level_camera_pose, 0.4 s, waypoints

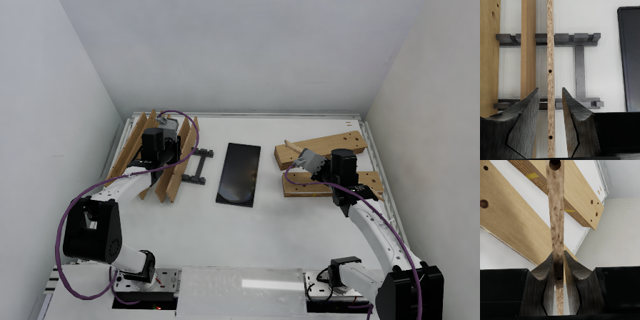R 297 772 501, -5 58 81, 49 -69 53, 8. L -243 805 603, 15 52 84, 98 1 -18, 24. Camera 972, -1 82 57, 100 1 0
R574693375495558581549431553008 L439701401515552584598501482024

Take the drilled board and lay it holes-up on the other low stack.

R582697377487554583506416555000 L440701402516551585598500482023
